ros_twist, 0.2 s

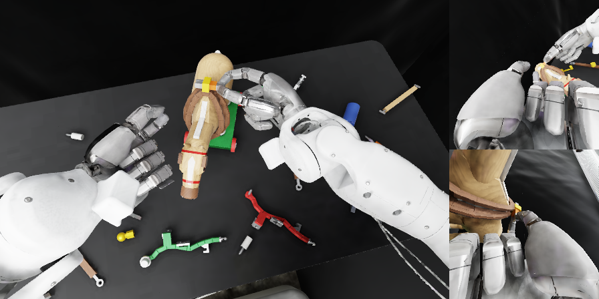R 556 -20 253, 39 92 -5, -77 35 53, 15, tips -37 -89 191, -35 -110 192, -18 -80 94, 2 -81 88, 23 -81 82. L 472 87 343, 60 -80 3, 3 -2 -100, 18, tips -38 85 192, -37 111 193, -17 77 97, 3 78 91, 24 78 85. Camera 265 36 727, 33 -7 -94, -21 -98 0

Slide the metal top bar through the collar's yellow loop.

right_twist: {linear: {x: 0.004, y: 0.013, z: 0.000}, angular: {x: 0.00, y: 0.00, z: 0.00}}
right_gripper: {position: 0.000}
right_thumb: {thumb_x: 0.000, thumb_y: 0.000, thumb_z: 0.000}
right_index: {index_x: 0.000, index_y: 0.000, index_z: 0.000}
right_middle: {middle_x: 0.000, middle_y: 0.000, middle_z: 0.000}
right_ring: {ring_x: 0.000, ring_y: 0.000, ring_z: 0.000}
right_little: {little_x: 0.000, little_y: 0.000, little_z: 0.000}
left_twist: {linear: {x: 0.000, y: 0.000, z: 0.000}, angular: {x: 0.00, y: 0.00, z: 0.00}}
left_gripper: {position: 0.021}
left_thumb: {thumb_x: 0.000, thumb_y: 0.000, thumb_z: 0.000}
left_index: {index_x: 0.000, index_y: 0.000, index_z: 0.000}
left_middle: {middle_x: 0.000, middle_y: 0.000, middle_z: 0.000}
left_ring: {ring_x: 0.000, ring_y: 0.000, ring_z: 0.000}
left_little: {little_x: 0.000, little_y: 0.000, little_z: 0.000}
